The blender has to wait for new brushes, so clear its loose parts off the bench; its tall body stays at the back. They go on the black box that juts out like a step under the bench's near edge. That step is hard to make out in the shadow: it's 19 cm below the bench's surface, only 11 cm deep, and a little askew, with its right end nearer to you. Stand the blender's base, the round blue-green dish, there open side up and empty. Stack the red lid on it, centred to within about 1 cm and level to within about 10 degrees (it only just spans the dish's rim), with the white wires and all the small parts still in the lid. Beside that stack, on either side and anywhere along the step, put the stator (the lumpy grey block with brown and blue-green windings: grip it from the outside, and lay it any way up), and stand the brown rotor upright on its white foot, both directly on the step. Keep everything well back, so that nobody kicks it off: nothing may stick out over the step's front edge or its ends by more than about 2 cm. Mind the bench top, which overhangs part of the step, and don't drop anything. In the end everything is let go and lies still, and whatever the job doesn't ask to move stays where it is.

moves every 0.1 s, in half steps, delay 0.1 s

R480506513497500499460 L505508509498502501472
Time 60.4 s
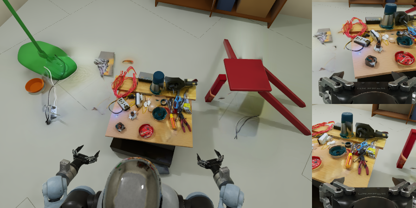C562 R579773319485556581598495521104e560739173 L415776325527557578595497469104e419742181

R460512526496498500460 L508516519496504502472
R438510540497496499462e546508518 L512520527496506505479e433496522
R437514543497496499481e556508524 L513522529494508506494e421492526
R428516539496494500492 L518526525493510504500
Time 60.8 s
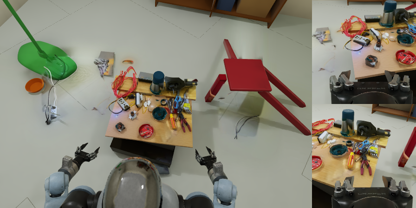C562 R572776325486559580598494521061e565741176 L416779329528559576594498467077e413743184

R457508525 L509514518496504500500
R456504528498496501500 L508514519496504502500
R450514534495498498500e647456546 L509518525496506505500e444496530
R433520536495494498500e669450575 L512522530496508505500e432494539
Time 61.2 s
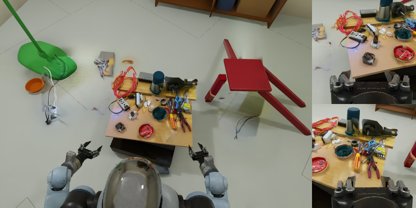C562 R563779332485561578597495522056e576742183 L419783333530563572593499463077e404743189

R453516518495494498500 L508516516496506502500
R457514521495496498500 L508516516496504500500
R450516534495498498500e582494594 L511520524495506503500
R437520538495494498500 L513522529494508506500e408464554
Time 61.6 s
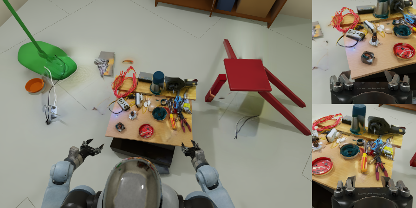C562 R553782337484564575597496524056e598737196 L421786337531565569591499459077e393742195

R461512525 L508516516495504503500e429462536
R461512525497496499500e536504576 L508518514495506503500
R452518533496498497500e539508602 L510524519495506503500
R440518541496496497500 L512524530496506505500
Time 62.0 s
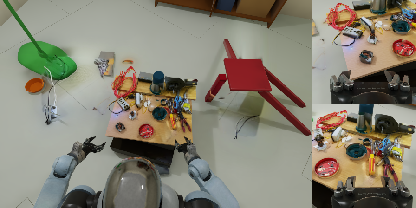C562 R543785343483566573597496526056e608738213 L423789341532568565590500456077e380736203

R461510528 L509516518496504502500e448468546
R463510529497498499500e509510577 L507516517495506503500e450468547
R452518533495498498500e508510600 L509522520494508506500
R441516543495496498500 L511524528494508506500
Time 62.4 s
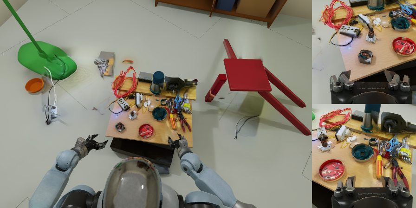C562 R534788349483569571596496527056e611742231 L425793346534571562588501452077e371732213

R463510529 L508514519e465476546
R463510529497498499500e490510566 L506514520496504502500e465470548
R453518534e485510585 L510522522495506503500
R439516544496498497500 L509524529496506505500
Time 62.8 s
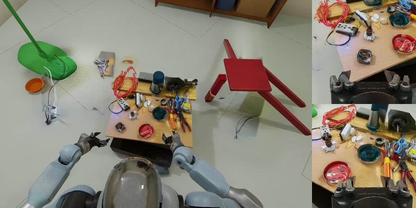C562 R525791355482571568596496529056e609745246 L427796350535574558586501448077e365728224

R462512527 L506514520e475474550
R463510529497498499500e481504558 L506512520497504504500e470466555
R453518534495498498500e475504572 L508520523494508506500
R439518544495498498500 L509522529493508504500
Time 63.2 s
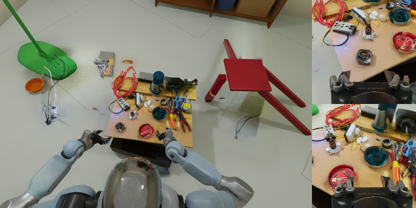C562 R516794361482573566595497530056e604748260 L429800354535576555584501445077e361725234

R465512528 L503512523e488486545
R466514525497498499500e480494552 L505512522497502504500e489482547
R454518533495498498500e472492567 L506520524496506505500
R440516546 L512522530496508505500
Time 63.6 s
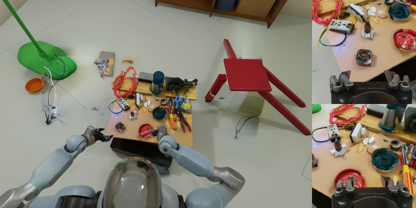C562 R506797367481575563595497532056e598749272 L431803358535579551581501442077e359724244

R464512531 L503512523
R466516525495498498500e477488551 L507512521496504502500e496486543
R454518533495498498500e467480565 L509520525495506503500e494480557
R443512546496498497500 L506520533494506506500
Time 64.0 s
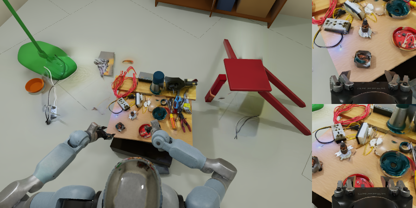C562 R497800373480577561594498533056e591749282 L433807362536581547579500439077e360725252

R467514527 L504512520497504504500
R468514529497500499500 L507510521497504504500
R454520533495498498500e463474558 L508518523496506505500e504486550
R438520540495496498500e453464573 L509518529493508504500
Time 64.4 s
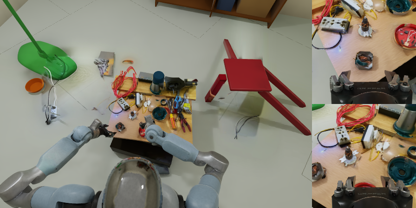C562 R488802379480579558594499534056e582748292 L434810366535583543577501436077e360724261

R471508534 L504510520496504502500
R468514529496500497500 L501510520497504504500
R453520532495500498500e453474548 L507518517496506505500e507492539
R443516537496498500500e448464555 L509518520496506505500
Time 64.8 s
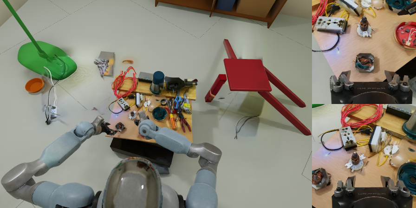C562 R478805385480581556594499535056e574744301 L436813370535585538574500433077e361722269

R472510533 L504512516
R482518526496500497500 L502512512498502501500
R481524519495498498500e475468534 L503516510496502502500
R482522521495498498500e477458537 L505516509497502504500e506486528
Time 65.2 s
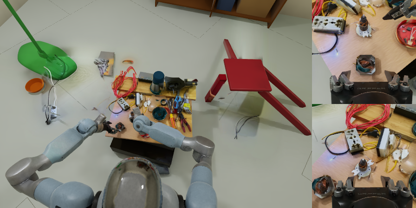C562 R471808390480582553593499537056e567739309 L437816373535587536572500431077e363722274

R493516524 L504512507499502503500e503484528
R491514516497500499500 L502508508499504503500
R491512509e487468523 L501506506
R494508510497498499500e490458528 L501504506
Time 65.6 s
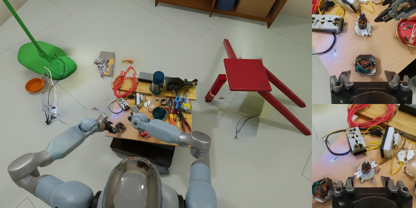C562 R468812393480584551593500537056e563734314 L438819374534588534571500429077e364720279

R496504514 L500506504e501484518
R495506512 L500506504e501480522
R492508506497500499500e486476516 L497504506498502501500
R492508506e486468521 L497504506
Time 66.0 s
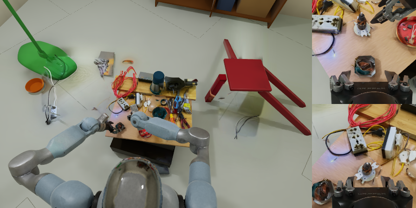C562 R467814395480585549593501538056e561729317 L439820374535588533570499429077e364718281

R498500510 L498502505
R502500504
hold
hold
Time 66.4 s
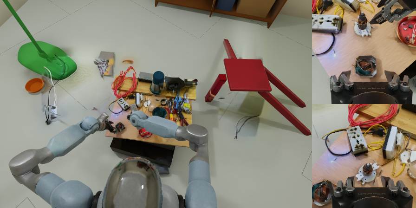C562 R467814396480585549592500538056e559726319 L439820375535588533570499429077e365718283

R494522514 L507520510501498502500
R489540526 L513534516
R494548526 L517540511500496500500
R498540522 L507536510
R501532518e475496504 L508528507497496499500e512496523
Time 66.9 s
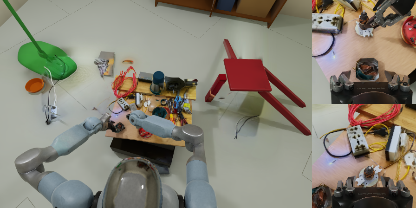C562 R464820400480585549592500538056e554727320 L441826377533588534571500430077e368721285

R499524514e479492507 L506522506e509488525
R500518513 L500514509
R497514511 L502512508
R498512508 L505510504
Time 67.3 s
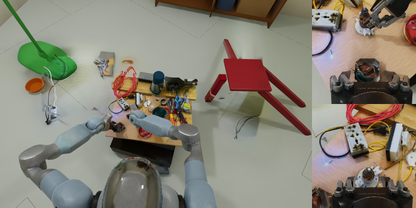C562 R464825403480585549592500538056e550727320 L442830379533588533572499431077e370721289

R498514505 L505508504
R498514505 L504510503e504486516
R496514505 L504512503e504482520
R496512505 L500508504
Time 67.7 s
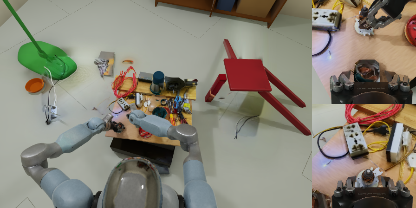C562 R464827404480585549592500538056e548727320 L443832379533588533572499431077e371721291

R498506501 L500502504
hold
hold
hold
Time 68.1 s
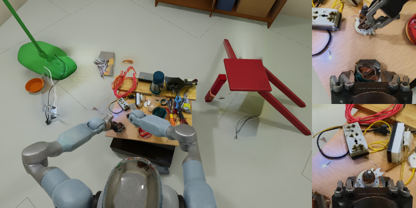C562 R463828405480585549592500538056e546727320 L443832380533588533572499431076e371720292

R499502498500500500460 L500500500502500499460
R499502498500500500460 L500500500500500500460
R500502500500500500460 L499502498500500500460
R500500500500500500473 L499502498500500500460
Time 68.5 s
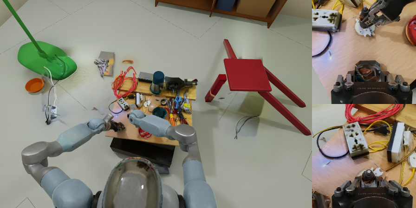C562 R463828405480585549593500538029e546728320 L443832380533588534572499431054e371720292

R500500500500500500472 L499502498500500500460
R500500500500500500472 L499502498500500500460
R500482496 L499482494
R502462492 L499464489
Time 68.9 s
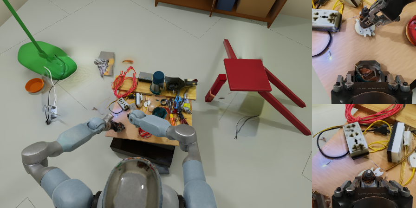C562 R463828404480585549593500538029e547727320 L443832379533588534572499431054e371719292

R503436476 L502438474
R504422461 L508416468
R495448469 L510440481e477464483
R488476486 L515470499e494480501
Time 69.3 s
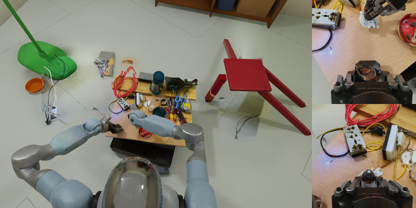C562 R465817398481585549593500538029e555725321 L441822372532589533573499431054e366714287

R496492500 L511486508
R502494504 L506488508
R502496504 L507488510
R502496504 L507488510
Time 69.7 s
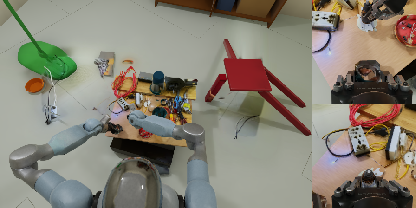C562 R464817398480585549592500538029e556724321 L442822372532589533572499431054e365712287

R500496504 L506490506
R500496504 L505494504
L502496504
hold
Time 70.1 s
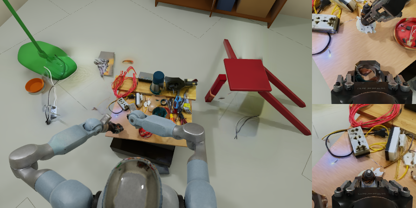C562 R464816398480585549592500538029e556724321 L443821373533588534572499431054e365712286

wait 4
R507500476 L497502481
R515502451 L496502463
R516504428 L497508443498498501490
R513506418 L501510434
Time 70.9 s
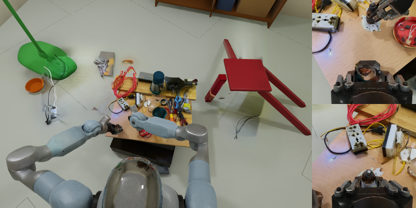C562 R467816393481585550593499537029e560725320 L441820370532588535573500432054e363711284

R512506416 L502508431497498499490
R506506444 L502506453e489482488
R506504444 L501508454e491480491
R515502435500502500490 L499506451500500500490
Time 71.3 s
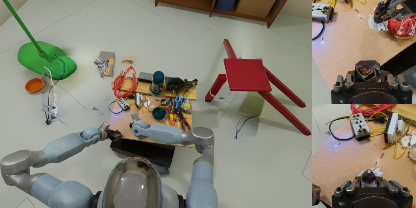C562 R470816381480585549593500538029e568727316 L441821360532588535574499433054e360709279

R520508419 L495508439498498501490
R507506442 L502508453
R509504445 L505516454
R517502439 L502524453500498500490
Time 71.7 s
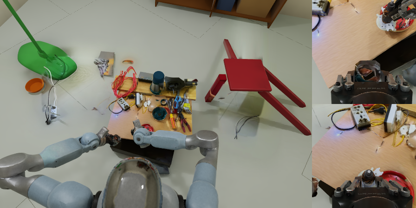C562 R474817370481585549593500536029e573729313 L441822352532588535575500434054e358707276

R519508417e536530465 L498534437498496501490
R508504443e523528472 L501524454
R509508445 L506532465
R519508442501502502490 L506544474
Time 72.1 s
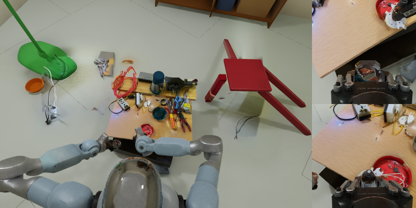C562 R477817358481585550593499537029e579733308 L441826345531588537576500435054e358708274

R526518422 L506558465498498501490
R514514442 L499540473
R518520454 L504540482
R531530456 L507550492498498501490
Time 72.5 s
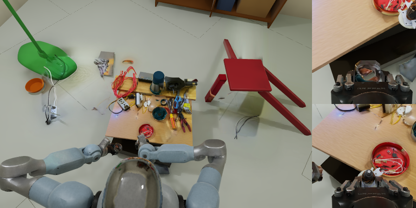C562 R481820349481585550593500536029e584735304 L442834341531588537577500436054e359711275

R539544438e535524454 L508562489
R522528456e521520466 L502542487
R523534467496502502490 L502542495
R531544477 L506550503500498500490
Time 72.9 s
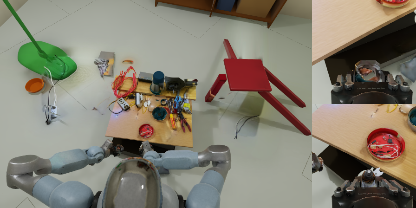C562 R488826341481584550594500535029e589738297 L444843341530588537578500437054e363717279

R548562467 L508560502498496501490
R531542477 L501542497
R529542482 L503538505
R532550487 L508544516
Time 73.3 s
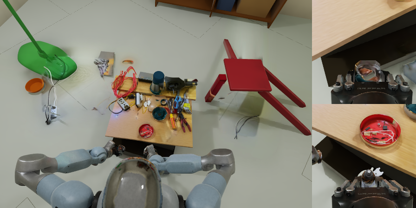C562 R494834337481585550594500535029e593739293 L445850343530588537579500439054e366722281

R551568482e519518460 L512552518
R534544487e513518468 L505536509
R531544486499504498490 L501532515e517528502
R532550492 L507536526e524534507
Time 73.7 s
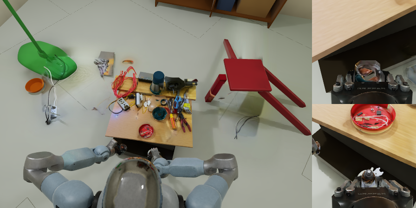C562 R501844335482585550594500534029e596740288 L448857347530588537579499438054e371727285

R547566486 L512542535
R537544489 L503530519
R531542504 L501530520
R530548518 L508534528
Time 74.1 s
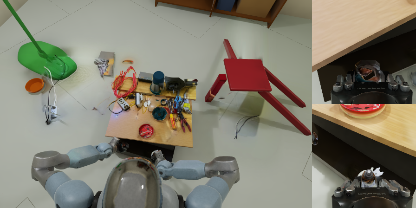C562 R508854335482585550594501534029e597742285 L449864354529588537579499439054e377733288

R545562524e499516480 L515538537
R529540512e499514482 L504524525
R522538511 L497526520
R515540515 L499532514
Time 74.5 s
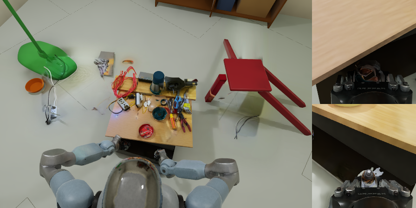C562 R514862339482585550594500534029e597744283 L452869359530588537579499439054e382737291

R517540518 L504534512
R514534513 L501528511
R507526510 L498522510e516520496
R506522506 L499520503e512518493
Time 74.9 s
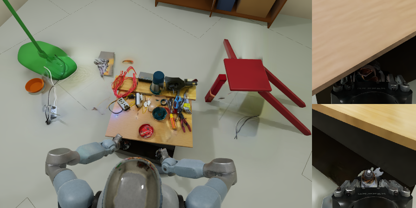C562 R517869342482585550594500533029e595745283 L453874362530588537579499439054e386740292

R502516504 L498518496
R500514500 L499516494
R498512496 L499514494
R495514496e493514488 L501514493
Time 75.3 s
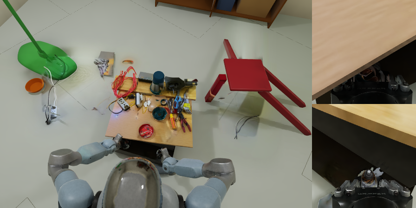C562 R518872344483585550594500533029e593746283 L452876363529588537579499439054e388742292

R495514496e493514488 L501514493
R497516495 L500514491
R498512496 L500514491
R495506496 L500512491
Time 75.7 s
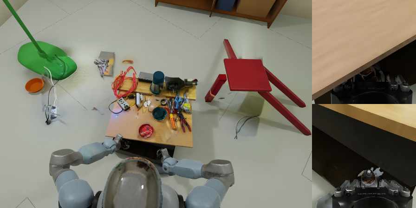C562 R518874344483585550594499533029e593748282 L453878363529588537579499439054e389743292

R494502497 L500508491
R494502497 L500506491
R494502497 L500506491
R495502496 L500506491
R495500496 L500506491
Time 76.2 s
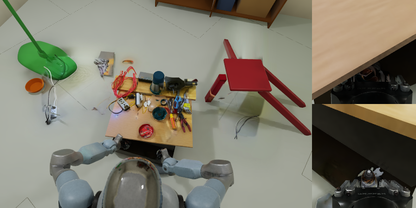C562 R518875343483585550594500533029e592748282 L453878363529588537579499439054e389744292

L501504493
L500502496
hold
hold
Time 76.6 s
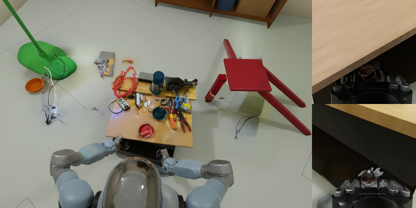C562 R518875343482585550594500534029e592748282 L452879362529588537579499439054e389744292

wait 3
R500500500500502500522 L500498500500500500517
R502498499500502500522 L500498500500500500517
R502486492498500501520 L495488496500500500515
R508476485500500500507 L491478491500498500505
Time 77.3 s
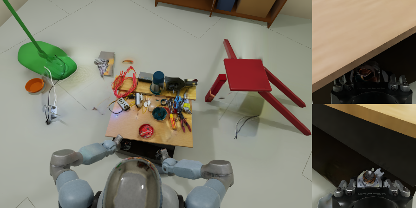C562 R517874343482585550594500533046e593748282 L453878362530588537579499438067e388743292

R515450478 L484458483
R513432468 L487442475
R505420475493510508500 L494426467498494501500
R496416484488520516500e546474467 L502418461497486499500
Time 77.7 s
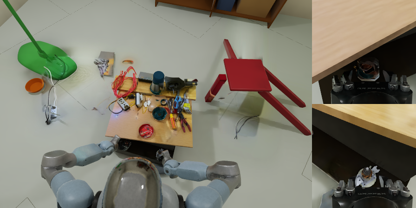C562 R520863336483586549595502530050e601743278 L448868358527589538581501441070e379737287

R492400502488526520500e543476461 L518410454496482497500e452476453
R494396501486530521500 L520410448495480498500e460482451
R492392502485530524500 L526410443495478498500
R491392505487528523500 L524410447495478498500
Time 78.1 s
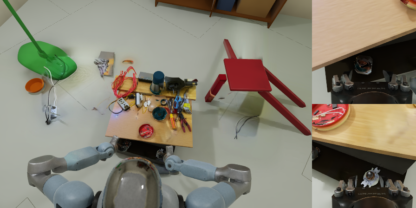C562 R518843336479588543598519509050e609737273 L449850350520589540589500455070e371732280

R497400520486530521500 L524410447495478498500
R497410529487530523500e518486479 L521410450496478497500
R508422553489530522500e511492483 L527414458495476498500
R515438558486530521500 L533418469495472498500
